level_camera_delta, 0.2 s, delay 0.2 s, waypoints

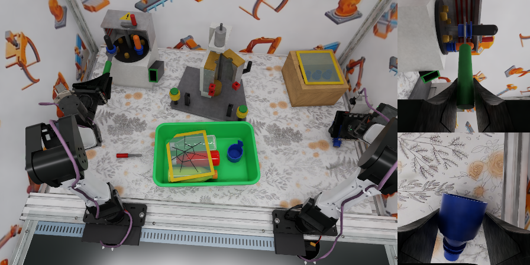R 553 821 456, 5 70 71, 100 0 -7, 59. L -312 649 561, 5 -4 100, 0 -100 -4, 20. Camera 850, 1 88 47, 100 -1 0

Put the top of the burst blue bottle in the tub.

R480460480500501500481 L500500499499500501484
